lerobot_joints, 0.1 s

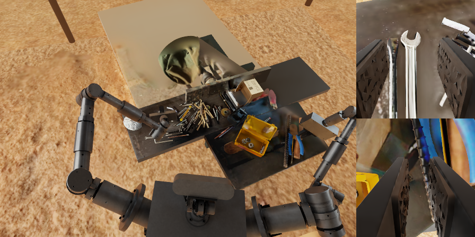R joints 122 -76 -46 -83 29 127 10, 485 -556 142, 11 24 -96, -39 -88 -27, 12. L joints -7 65 23 -105 -46 69 -134, 581 232 75, 66 21 -72, 30 -95 0, 35. Camera -171 41 1240, 53 6 -85, 11 -99 0
{"right_j1.pos": 121.8, "right_j2.pos": -75.7, "right_j3.pos": -45.6, "right_j4.pos": -83.4, "right_j5.pos": 29.4, "right_j6.pos": 126.8, "right_j7.pos": 10.1, "right_grip.pos": 16, "left_j1.pos": -6.6, "left_j2.pos": 64.7, "left_j3.pos": 22.8, "left_j4.pos": -104.7, "left_j5.pos": -45.6, "left_j6.pos": 68.6, "left_j7.pos": -134.0, "left_grip.pos": 45}

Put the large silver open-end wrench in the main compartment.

{"right_j1.pos": 121.9, "right_j2.pos": -75.5, "right_j3.pos": -45.6, "right_j4.pos": -83.5, "right_j5.pos": 29.3, "right_j6.pos": 126.8, "right_j7.pos": 10.1, "right_grip.pos": 16, "left_j1.pos": -4.9, "left_j2.pos": 63.3, "left_j3.pos": 22.8, "left_j4.pos": -106.0, "left_j5.pos": -40.9, "left_j6.pos": 67.0, "left_j7.pos": -138.1, "left_grip.pos": 46}
